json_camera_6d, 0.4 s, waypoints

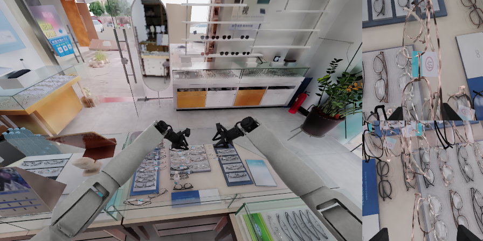R 199 132 749, -71 51 49, 7 -64 77, 49. L 33 161 778, 70 58 42, -7 64 -77, 28. Base. Camera 713, 1 -77 -64
{"right": {"position": [0.199, 0.132, 0.749], "rotation": [-0.704, -0.577, -0.414, 0.070, -0.636, 0.768], "gripper": 0.049}, "left": {"position": [0.033, 0.161, 0.778], "rotation": [0.711, -0.507, -0.487, -0.072, 0.636, -0.768], "gripper": 0.028}, "base": [0.000, 0.000, 0.000]}

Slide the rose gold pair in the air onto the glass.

{"right": {"position": [0.189, 0.116, 0.736], "rotation": [-0.698, -0.579, -0.420, 0.062, -0.634, 0.771], "gripper": 0.050}, "left": {"position": [0.041, 0.161, 0.779], "rotation": [0.713, -0.505, -0.487, -0.076, 0.634, -0.770], "gripper": 0.022}, "base": [0.000, 0.000, 0.001]}
